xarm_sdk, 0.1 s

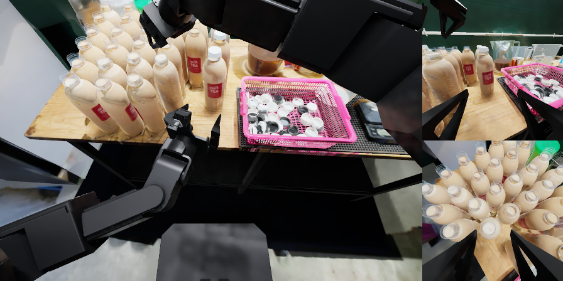R 659 145 265, 39 49 -78, 79 -62 1, 60. L 504 44 158, 93 -37 1, -37 -93 -1, 90. Base. Camera 218 23 508, 50 -1 -86, 0 -100 1
right.set_servo_cartesian([658.8, 145.4, 265.1, 179.5, -38.6, 52.1])
right.set_gripper_position(510)
left.set_servo_cartesian([503.6, 43.9, 157.5, -67.0, -89.2, -134.5])
left.set_gripper_position(762)
base.move(0.0, 0.0, 0.0)

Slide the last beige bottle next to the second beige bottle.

right.set_servo_cartesian([656.2, 150.5, 262.4, 179.7, -38.4, 52.2])
right.set_gripper_position(523)
left.set_servo_cartesian([499.2, 45.9, 160.7, -47.9, -89.0, -155.3])
left.set_gripper_position(784)
